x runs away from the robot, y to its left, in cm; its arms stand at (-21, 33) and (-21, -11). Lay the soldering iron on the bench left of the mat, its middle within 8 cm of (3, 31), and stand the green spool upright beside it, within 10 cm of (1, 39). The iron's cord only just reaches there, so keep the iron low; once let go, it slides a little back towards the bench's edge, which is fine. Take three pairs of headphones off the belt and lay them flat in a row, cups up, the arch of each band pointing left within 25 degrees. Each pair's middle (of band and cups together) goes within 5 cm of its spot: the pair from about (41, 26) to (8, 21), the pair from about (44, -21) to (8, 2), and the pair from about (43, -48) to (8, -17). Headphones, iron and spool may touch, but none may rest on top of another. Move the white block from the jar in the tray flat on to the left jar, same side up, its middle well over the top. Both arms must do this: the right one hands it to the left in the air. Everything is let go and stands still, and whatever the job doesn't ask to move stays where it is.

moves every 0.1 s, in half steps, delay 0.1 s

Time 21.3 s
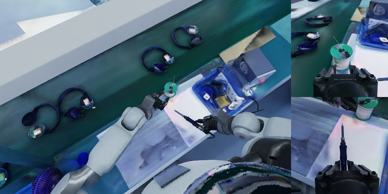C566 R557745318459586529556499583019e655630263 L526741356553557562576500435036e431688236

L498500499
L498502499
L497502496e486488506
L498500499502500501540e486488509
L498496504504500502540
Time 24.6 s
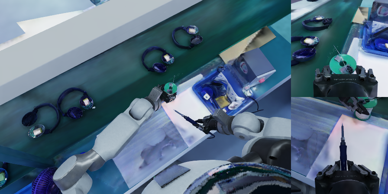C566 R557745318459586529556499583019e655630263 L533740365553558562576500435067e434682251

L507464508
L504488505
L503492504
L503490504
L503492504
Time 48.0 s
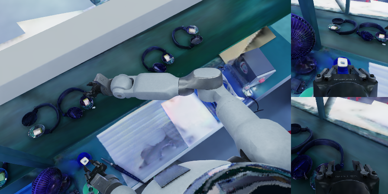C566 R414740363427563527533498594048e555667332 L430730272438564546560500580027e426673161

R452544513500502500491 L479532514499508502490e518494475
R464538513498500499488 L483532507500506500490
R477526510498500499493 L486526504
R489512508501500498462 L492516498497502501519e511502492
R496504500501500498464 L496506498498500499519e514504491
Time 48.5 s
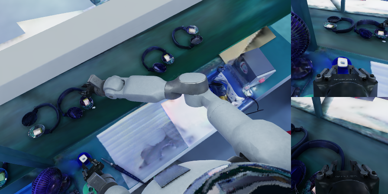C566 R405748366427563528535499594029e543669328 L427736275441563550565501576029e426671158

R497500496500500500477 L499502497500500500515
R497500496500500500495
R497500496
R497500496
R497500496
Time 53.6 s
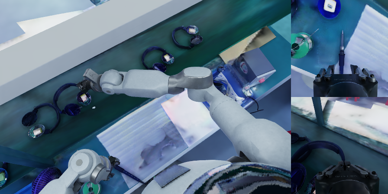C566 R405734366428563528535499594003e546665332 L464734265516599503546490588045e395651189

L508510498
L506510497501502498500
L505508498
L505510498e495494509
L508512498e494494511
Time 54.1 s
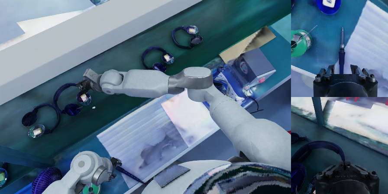C566 R405734366428563528535499594003e546665332 L466737264518598503547489588045e396652189

L504508497498500499500
L504508500
L506510501
L507508499501502498500
L508510498501502498495
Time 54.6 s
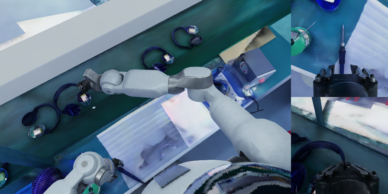C566 R405734366428563528535499594003e546665332 L468739263519598502547489588045e395652190

L508510498501502498495
L508510498
L507510499
L508510498
L507508499
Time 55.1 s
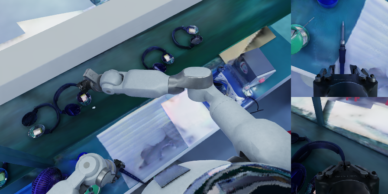C566 R405734366428563528535499594003e546665332 L469742262520598503547488587041e396653190

L507510499
L507512499
L505510498e496498507
L504510502501500498495e498498508
L503512504501500498495
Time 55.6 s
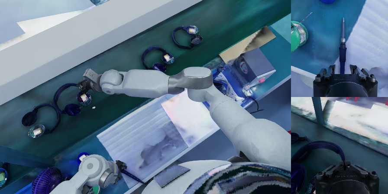C566 R405734366428563528535499594003e546665332 L471744262520598503547488587040e396654191

L502512501
L504512500
L504512502
L504510502
L502510501
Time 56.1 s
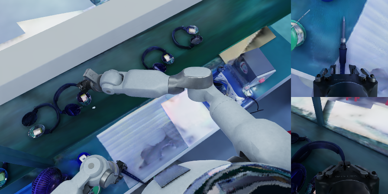C566 R405734366428563528535499594003e546665332 L472747262520598503547488587036e396654191

L502508501
L502506501
L501506503
L501506503
L501506503
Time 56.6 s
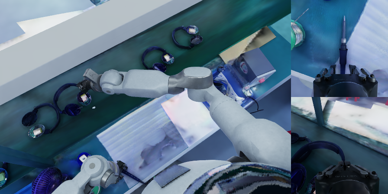C566 R405734366428563528535499594003e546665332 L472749262520598503547488587036e397655191

L500500500
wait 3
L500498500
L500496500
L500496500500500500463
L501496503500500500463
L501496503500500500476
L501496503500500500485
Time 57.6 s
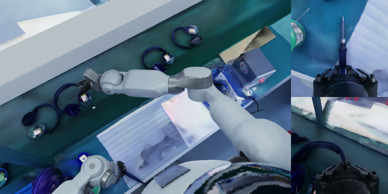C566 R405734366428563528535499594003e546665332 L472749261520598502547488587016e397655191

L503498504501500498485
L503498504501500498485
L501482503
L500468500
L501476503
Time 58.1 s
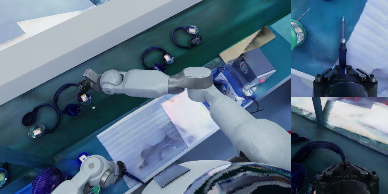C566 R405734366428563528535499594003e546665332 L472747262521598502547488587016e396654191

L501492503
L500498500
hold
L491498500496506503490
L480500499493512505490
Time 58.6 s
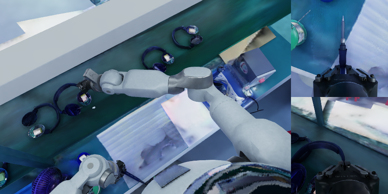C566 R405734366428563528535499594003e546665332 L472745261520598502548488587016e396654192

L468502501489518508490
L461504497485522510490
L457504500487524511490
L458504498487524511490e491494547
L457506495487522511490e490486549
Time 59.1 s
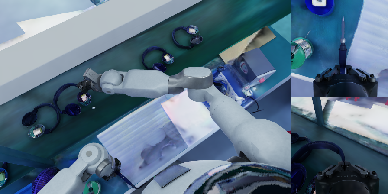C566 R405734366428563528535499594003e546665332 L463745261512599488564502577016e396656199

L455510495487522511490
L467520494492512507490
L480526494
L488518493499500502516e492484507
L493508496499500502517e493484510
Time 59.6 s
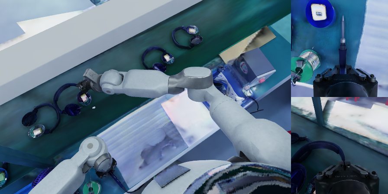C566 R405734366428563528535499594003e546665332 L457748260504598481572510568017e394654206

L495502502499500502513
L499504497
L499504497
hold
hold
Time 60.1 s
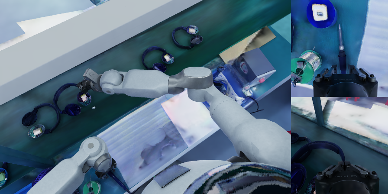C566 R405734366428563528535499594003e546665332 L456749259503598480572511568031e393652207

L499486502
L500472504
L498452512
L497442514e485460515
L497438519e482452517
L496438516
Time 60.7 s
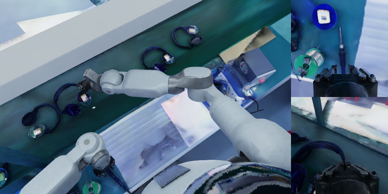C566 R405734366428563528535499594003e546665332 L455739261504598480572511568031e392648209

L499464506
L497488501
L500500496
hold
hold
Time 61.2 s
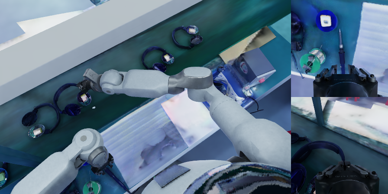C566 R405734366428563528535499594003e547664332 L455733263503598480572511568031e390642210

R512502481500490500497 L488484496506502501500
R523502465500480500497 L478468495511504501500
R541502440502466501497 L465448497519508503509
R550498418502456501497 L458436498522510505509e491434423
R560502407500452500497 L462442496519508503509e496436426
R561500406500452500497 L470452493515508501505
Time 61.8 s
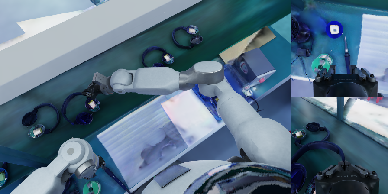C566 R414735352423563507508499600003e557661337 L447722262500600493575505566039e388633198

R561500406502452501497 L480466496511506501505
R561500406502450501497 L487476500508504502500
R561502406500450500497 L495488502
R561502410500452500497 L496494503
R559504409501452498497e514496503 L498498504
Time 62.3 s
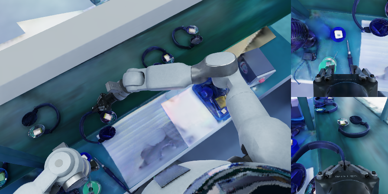C566 R430736327427563472463499593003e566655341 L443716260499600499578501563044e389626187

R560504407501452498497e509500500
R548512417499466502497
R546528429499476502497 Le498486499
R541538440498484499497 Le498484499
R530540452500492500497
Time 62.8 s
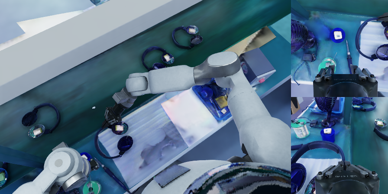C566 R443740307440563451435498576003e569654341 L442716261499600500578501563044e389625187

R516530470
R513524480498498499497
R505518491
R502518496
R501514494
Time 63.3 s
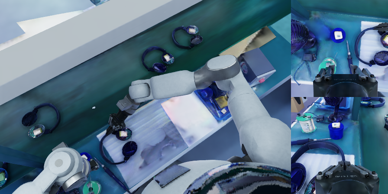C566 R447746302441563449433498575003e570657340 L442716261499600500578501563044e389624188

R501508494
R501504494
R501504494
R501504494
R503504495
hold
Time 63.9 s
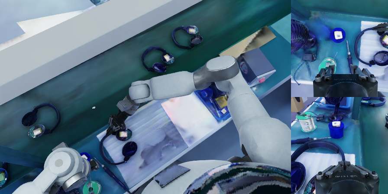C566 R447747301441563449433498574003e569658340 L442716261499600500578501563044e389624188

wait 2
R501500498500498500515
R500500500500498500515
R499498502500500500512
R498498504
R498498504
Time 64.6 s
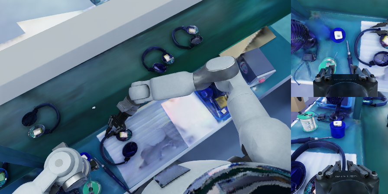C566 R447748301442563448432498574017e570658340 L442716261499600500578501563044e389624188

R498498504
R498498504
R502476508500502500507
R509456514500504500507
R519436533501512503512
R529432547501520503509
R542448570500532500506
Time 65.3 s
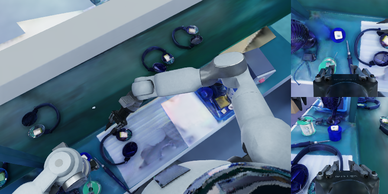C566 R450739306438563453438498578028e577654341 L442716261499600500578501563044e389624188

R547464582500540500500
R556478591500546500500e606500470
R559482590499548502500e601504463
R557486589497548501500
R557490589498546499500
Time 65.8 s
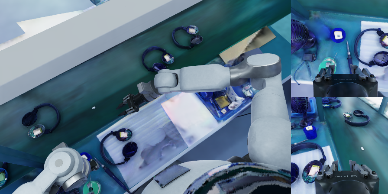C566 R462731330425563481474498596031e601651336 L442716261499600500578501563044e389624188

R555494593500546500500
R558498592500548500500e559506461
R559504590500548500505e550512461
R557508589499548502505
R556516591499548502508
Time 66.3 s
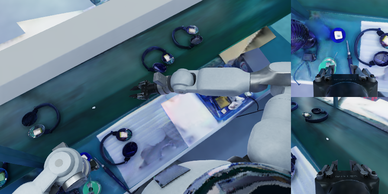C566 R477731355424563516518498598034e616650328 L442716261499600500578501563044e389624188

R556518591500548500506
R556522591498546499508
R555522593499546502505
R553524589500544500507e499532481
R546524576498540499505e492536485
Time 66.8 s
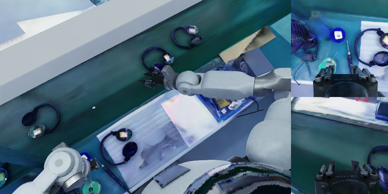C566 R492735380437563547558498581044e620653324 L442716261499600500578501563044e389624188

R535518562499534502505
R529514552500528500500
R522514536500520500500
R513508527499514502500
R507506513499506502500
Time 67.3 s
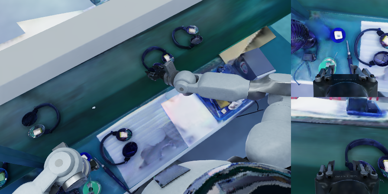C566 R500739394452563561577498563049e617659322 L442716261499600500578501563044e389624188

hold
hold
hold
R490506511500508500500
R483510523500518500500
R469522533500516500491
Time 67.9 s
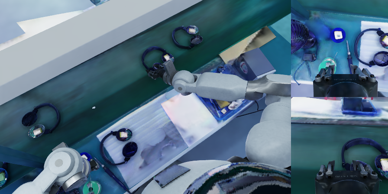C566 R500740397456563564581498558049e615661322 L442716261499600500578501563044e389624188

R464532547500512500491
R475530543500510500493
R482524534500506500491
R485524533500502500492
R489514521502500501461
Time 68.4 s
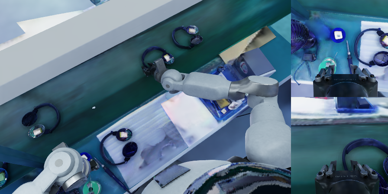C566 R493747406461563567586499552037e603668324 L442716261499600500578501563044e389624188

R498506508500500500464
R498502499500500500477
R498500499500500500495
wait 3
R499482497
R499462497
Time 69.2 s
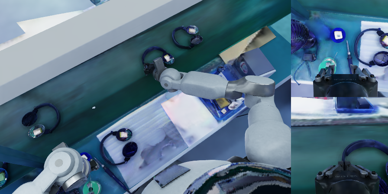C566 R493748408461563567586498551004e602669325 L442716261499600500578501563044e389624188

R498430504
R498410508e521486500
R496436507e514496496
R498474504
R505500498
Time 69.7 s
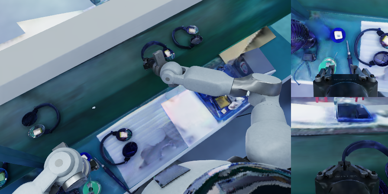C566 R492735408460563567586499552004e605666325 L442716261499600500578501563044e389624188

R505498503
R503496504
R501498503
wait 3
R502500474500492500497
R503500447500484500497
R507506406500474500497
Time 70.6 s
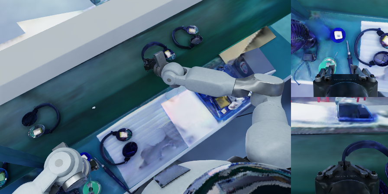C566 R493735405458563566584498554004e608665324 L442716261499600500578501563044e389624188

R505504380500466500497
R508508366498462499497
R508504366497462501497
R510504365498462499497e559470466
R510504365498462499497e552474466
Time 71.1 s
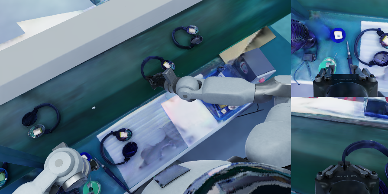C566 R495735375440562550563498578004e623657319 L442716261499600500578501563044e389624188

R508504364497464501497
R509502367499464502497
R510504365498462499497
R510504365498462499497
R509502367497462501497
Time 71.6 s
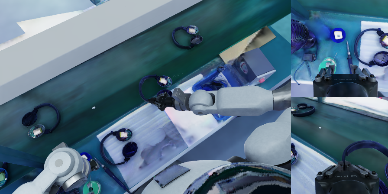C566 R497736342427563528533497594004e633649313 L442716261499600500578501563044e389624188

R511504363496464500497
R511502368498464499497e517490482
R510502365497462501497e515496481
R509512380497470501497
R509522394497476501497
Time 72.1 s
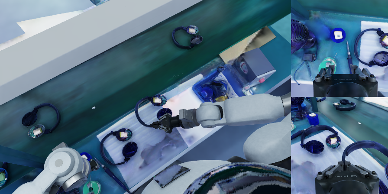C566 R500737310422563502500497600004e637646309 L442716261499600500578501563044e389624188

R507532411496484500497
R502538431497490501497
R500534457
R502528471
R500520487
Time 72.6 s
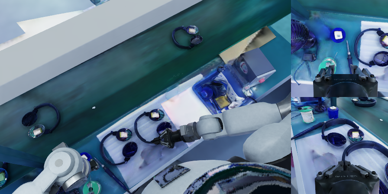C566 R501745293422563493490498599004e636650308 L442716261499600500578501563044e389624188

R499518488
R499512493
R501506494
R501504494
R501502494
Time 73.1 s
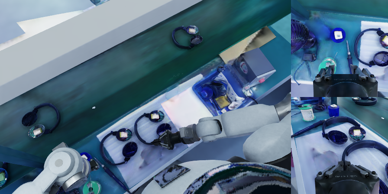C566 R501747292422563493490498599004e635651308 L442716261499600500578501563044e389624188

R501502494
R501502494
R501502494
R500502496
R500502496
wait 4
R500500500500500500515
R500500500500500500515
R500500500500500500511
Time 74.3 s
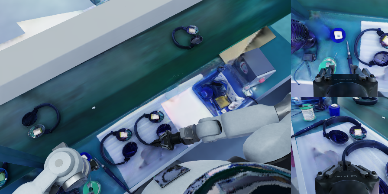C566 R501748291422563493489498599010e635652308 L442716261499600500578501563044e389624188

R498498504
R498498504
R500498504
R500498504
R505476507500500500508
R511452510500500500508
R521438534503502499512
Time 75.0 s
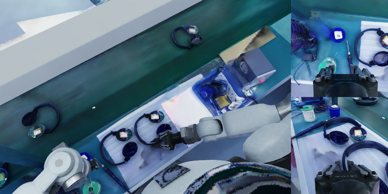C566 R502745292422563492489499599021e636649308 L442716261499600500578501563044e389624188

R528434553500506500508
R535454584502510501505
R538472604503510499500
R545488616504512497500
R543488624504514500500
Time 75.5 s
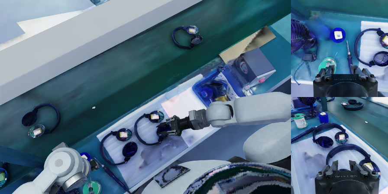C566 R510733309422563497496500600031e642634307 L442716261499600500578501563044e389624188

R545492621503514499500
R545490624503514499500
R545492624503514499500
R547494625503514499500
R547498625501514498500
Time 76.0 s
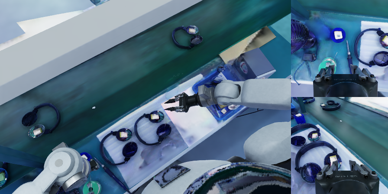C566 R520730338422562506508499600031e643628307 L442716261499600500578501563044e389624188

R547498625502514496500
R545500624503514499500
R545504621503514499500
R546508622503514499506e491536504
R546508622502514501506e487544507
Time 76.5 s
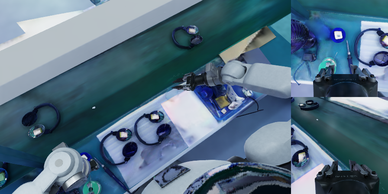C566 R531730368424563515519499598031e642630308 L442716261499600500578501563044e389624188

R550514619500516500507
R550518619501516498505
R546514622501516498506
R549518621501514498500
R549518621503514499506
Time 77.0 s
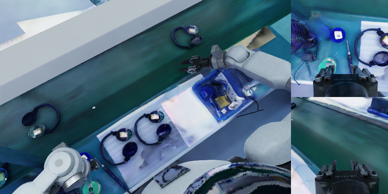C566 R542734396426563524530499595041e636641312 L442716261499600500578501563044e389624188

R551518622502516501505
R547516613500514500506
R543516607501514498500
R536512589503512499500e442538533
R531512573500510500500e443532531
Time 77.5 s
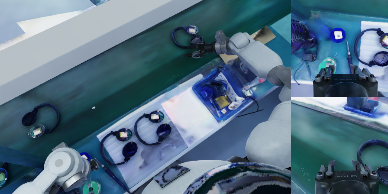C566 R551738421429563531539499592048e625651320 L442716261499600500578501563044e389624188

R525506556499508502500
R520502544502506501500
R513504523
R506504506
hold
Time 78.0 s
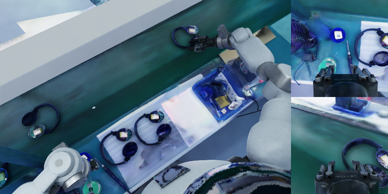C566 R556739434431563535544498590048e613656327 L442716261499600500578501563044e389624188

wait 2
R487512507499502497500
R474524515499506497500
R455534521500504500490
R451544524500502500490
R464534522499502502488
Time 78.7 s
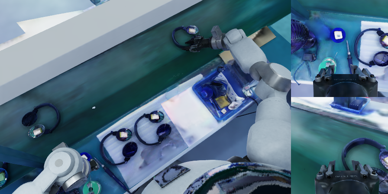C566 R550745437432563537546498589044e608659329 L442716261499600500578501563044e389624188

R478524516500502500493
R499512511501502498462
R500504504500500500464
R502500501500500500477
R500502500500500500491
